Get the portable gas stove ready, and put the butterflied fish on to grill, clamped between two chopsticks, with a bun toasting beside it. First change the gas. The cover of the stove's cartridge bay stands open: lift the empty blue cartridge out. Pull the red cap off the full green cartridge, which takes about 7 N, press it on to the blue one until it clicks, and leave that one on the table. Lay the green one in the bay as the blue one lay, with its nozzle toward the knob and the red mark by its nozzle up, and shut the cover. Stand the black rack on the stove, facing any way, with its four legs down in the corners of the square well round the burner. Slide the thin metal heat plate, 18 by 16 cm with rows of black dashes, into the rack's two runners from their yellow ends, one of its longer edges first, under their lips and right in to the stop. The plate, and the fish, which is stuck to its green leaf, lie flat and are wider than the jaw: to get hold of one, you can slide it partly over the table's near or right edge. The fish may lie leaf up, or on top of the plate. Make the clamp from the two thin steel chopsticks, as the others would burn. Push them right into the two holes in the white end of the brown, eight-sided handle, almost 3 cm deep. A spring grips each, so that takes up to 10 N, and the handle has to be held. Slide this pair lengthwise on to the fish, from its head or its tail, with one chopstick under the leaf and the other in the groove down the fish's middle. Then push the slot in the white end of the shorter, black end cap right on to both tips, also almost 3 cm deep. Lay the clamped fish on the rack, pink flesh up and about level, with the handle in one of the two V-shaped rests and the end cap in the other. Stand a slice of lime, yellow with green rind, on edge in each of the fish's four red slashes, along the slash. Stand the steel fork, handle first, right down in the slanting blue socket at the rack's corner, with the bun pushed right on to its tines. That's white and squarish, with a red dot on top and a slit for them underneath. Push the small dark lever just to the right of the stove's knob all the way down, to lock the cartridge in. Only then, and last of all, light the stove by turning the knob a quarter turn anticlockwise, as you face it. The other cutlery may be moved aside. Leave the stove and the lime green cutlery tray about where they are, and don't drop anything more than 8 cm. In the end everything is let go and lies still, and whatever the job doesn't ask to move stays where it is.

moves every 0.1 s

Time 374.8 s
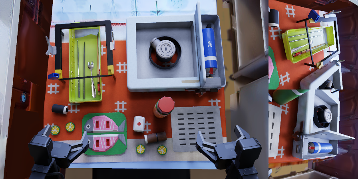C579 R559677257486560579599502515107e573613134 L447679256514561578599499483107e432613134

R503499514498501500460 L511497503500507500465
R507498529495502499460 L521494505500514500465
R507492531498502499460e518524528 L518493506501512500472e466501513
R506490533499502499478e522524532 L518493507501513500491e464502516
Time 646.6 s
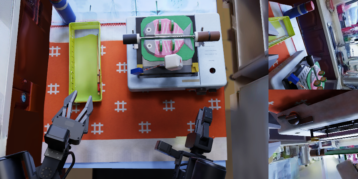C579 R555685269528510595515401506025e599632194 L461659275524534591594516469036e378600193

hold
hold
hold
hold
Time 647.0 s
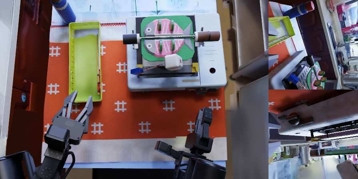C579 R555685269528511595515401506025e599632194 L461659275524534591594516469036e378600193

hold
hold
hold
hold
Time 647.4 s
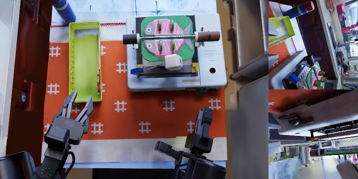C579 R555685269528511595515401506025e599632194 L461659275524534591594516469036e378600193

hold
hold
hold
hold
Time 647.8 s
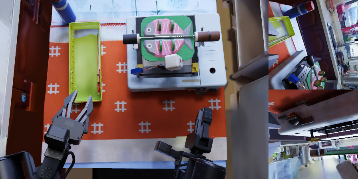C579 R555685269528511595515401506025e599632194 L461659275524534591594516469036e378600193

done
